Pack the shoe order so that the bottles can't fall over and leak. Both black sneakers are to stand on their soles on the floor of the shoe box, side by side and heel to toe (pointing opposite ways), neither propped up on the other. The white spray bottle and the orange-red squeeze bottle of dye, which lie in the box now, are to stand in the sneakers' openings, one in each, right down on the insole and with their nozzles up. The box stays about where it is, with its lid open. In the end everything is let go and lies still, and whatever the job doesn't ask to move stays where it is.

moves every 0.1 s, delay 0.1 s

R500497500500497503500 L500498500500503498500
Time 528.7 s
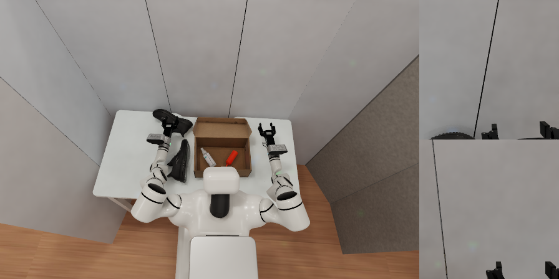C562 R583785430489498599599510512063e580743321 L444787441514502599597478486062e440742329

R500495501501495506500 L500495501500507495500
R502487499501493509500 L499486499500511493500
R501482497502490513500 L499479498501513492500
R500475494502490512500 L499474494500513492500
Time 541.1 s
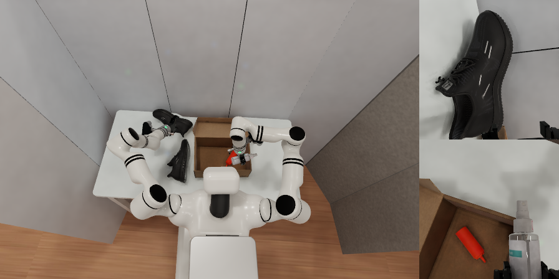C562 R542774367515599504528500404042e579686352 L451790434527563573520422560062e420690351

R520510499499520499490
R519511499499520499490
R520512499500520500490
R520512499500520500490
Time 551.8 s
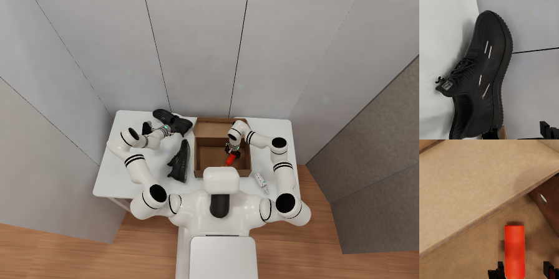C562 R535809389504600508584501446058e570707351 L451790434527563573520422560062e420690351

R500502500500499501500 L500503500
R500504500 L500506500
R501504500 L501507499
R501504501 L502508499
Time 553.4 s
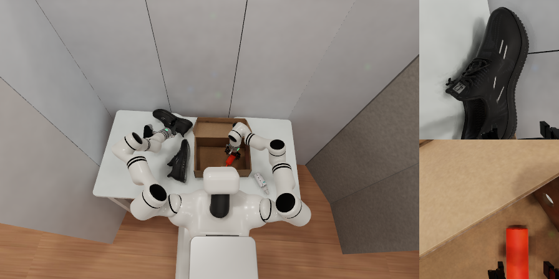C562 R535815390503600508584502446058e569710350 L451799435527563573519422560062e421699351

R500504500 L502509498
R500504500 L502509498
R500504500 L502508498
R500505500 L502508499500499500500
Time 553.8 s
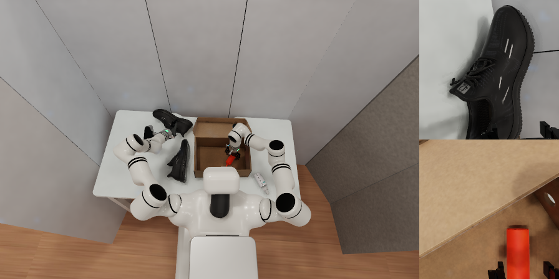C562 R535816390503600508584502446058e568711350 L451802435527563573519422560062e422701350

R500505500 L501508499
R500504500 L502508499
R499504500 L501508500
R500504500 L502508499
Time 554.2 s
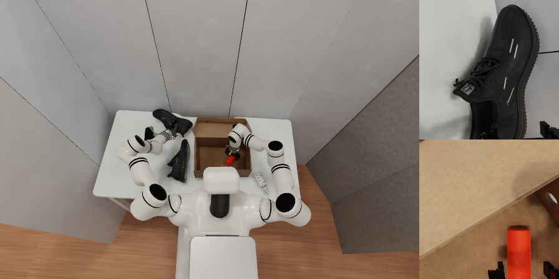C562 R535818390503600508584502446058e567712349 L451804435526563574518422560062e423704350

R500505500 L503508499
R500505500 L503509500
R499504500 L503508501
R500504500 L503508501
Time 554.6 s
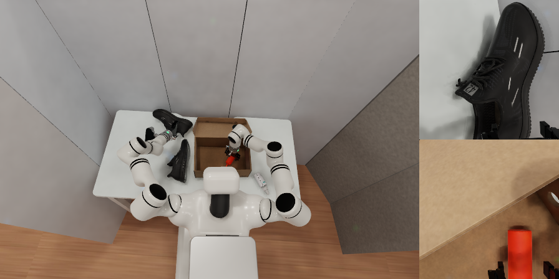C562 R535819390503600508584502446058e567713349 L451807436526563574518422560062e424707350

R500504500501500501500 L503507502
R500504500 L503507502
R500504500 L504506502
R501504501 L504506503
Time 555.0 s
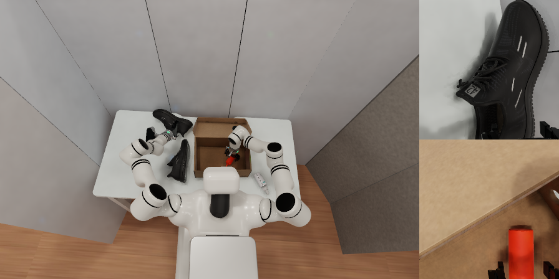C562 R535821390503600509584503446058e567714348 L451809437526563574518422560062e425710350

R500504500 L504505503
R499504500 L504505504
R500504500 L505505504
R499504500 L504504503
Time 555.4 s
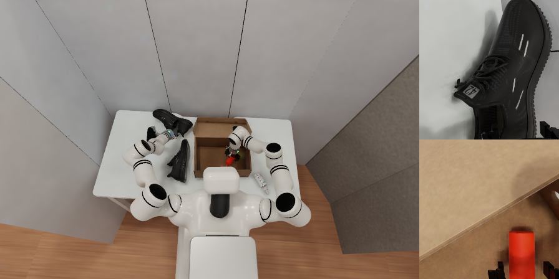C562 R535822391503600509584503446058e566715348 L452810439526563574518422560062e427712350

R500504500 L505505503
R499505500 L505504505
R500504500 L506504504
R499504499 L505503505
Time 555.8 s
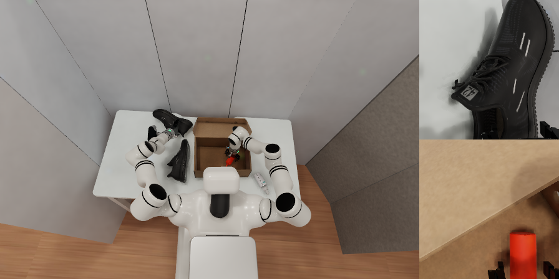C562 R536824391503600509584503446058e565716348 L453811441526563574517422560062e430715350

R499504500 L505504505
R499504500 L506503505
R499503500 L507503504
R499504500 L506503504
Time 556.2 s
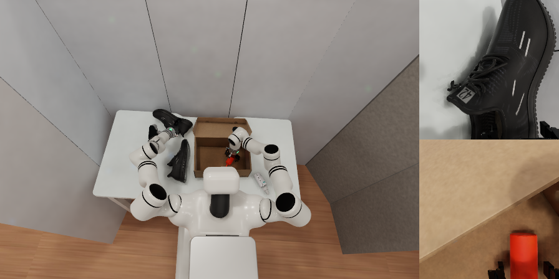C562 R536825391503600509584502446058e564717347 L453812444525563573517422561062e433717350

R499503499 L506502502
R499501499 L506501500
L504501500
L502500500
